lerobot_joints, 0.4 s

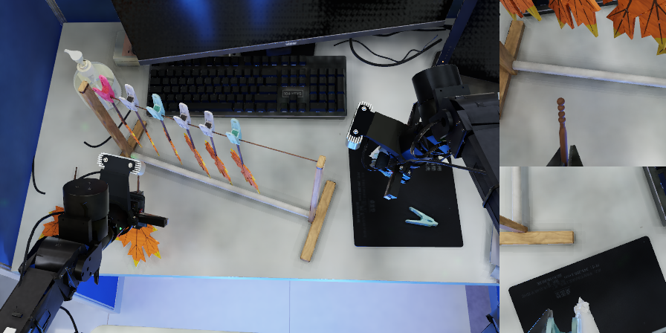R joints 11 98 89 -66 -21 -58, 356 -171 173, 13 40 -91, 95 -32 -1, 16. L joints -9 56 36 -23 2 2, 294 249 136, 66 -15 -73, -20 -98 3, 2. Camera 7 -19 987, 38 8 -92, 5 -100 -6
{"right_j1.pos": 11.4, "right_j2.pos": 97.7, "right_j3.pos": 88.9, "right_j4.pos": -65.7, "right_j5.pos": -21.4, "right_j6.pos": -58.3, "right_grip.pos": 18, "left_j1.pos": -8.9, "left_j2.pos": 55.8, "left_j3.pos": 35.8, "left_j4.pos": -23.3, "left_j5.pos": 2.0, "left_j6.pos": 1.8, "left_grip.pos": 3}

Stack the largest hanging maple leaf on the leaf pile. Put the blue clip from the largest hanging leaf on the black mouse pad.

{"right_j1.pos": 9.1, "right_j2.pos": 99.7, "right_j3.pos": 85.6, "right_j4.pos": -65.2, "right_j5.pos": -16.4, "right_j6.pos": -62.3, "right_grip.pos": 0, "left_j1.pos": 3.9, "left_j2.pos": 64.2, "left_j3.pos": 42.2, "left_j4.pos": -32.3, "left_j5.pos": 4.7, "left_j6.pos": 9.9, "left_grip.pos": 0}
